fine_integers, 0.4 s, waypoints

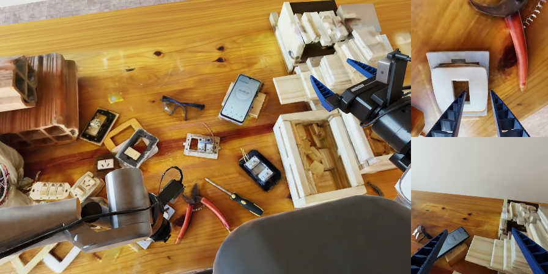R 441 -323 267, 93 24 -27, 25 -97 -2, 101. L 225 165 24, -1 0 -100, -76 -65 0, 39. Camera 139 44 783, 37 -8 -92, -22 -98 0
44102,-32260,26748,-23608,-2862,-17908,10100,22474,16507,2360,28527,-13119,-101,3882

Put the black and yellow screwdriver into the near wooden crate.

44102,-32260,26748,-23608,-2862,-17908,10100,23421,18167,7927,28602,-13006,39,4034
